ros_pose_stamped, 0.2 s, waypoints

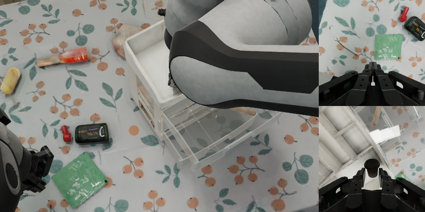R 448 -81 243, 5 12 -99, -95 33 -1, 26. L 339 215 145, -7 -11 -99, 41 -91 7, 1. Camera 118 39 876, 39 -11 -91, -26 -97 0
right_pose: {position: {x: 0.4482, y: -0.0808, z: 0.2430}, orientation: {x: -0.579, y: 0.812, z: 0.036, w: 0.056}}
right_gripper: {position: 0.0262}
left_pose: {position: {x: 0.3392, y: 0.2155, z: 0.1446}, orientation: {x: 0.976, y: 0.207, z: -0.044, w: 0.047}}
left_gripper: {position: 0.0014}

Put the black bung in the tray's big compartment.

right_pose: {position: {x: 0.4492, y: -0.0783, z: 0.2364}, orientation: {x: -0.581, y: 0.811, z: 0.037, w: 0.058}}
right_gripper: {position: 0.0002}
left_pose: {position: {x: 0.3393, y: 0.2155, z: 0.1446}, orientation: {x: 0.976, y: 0.208, z: -0.044, w: 0.048}}
left_gripper: {position: 0.0000}
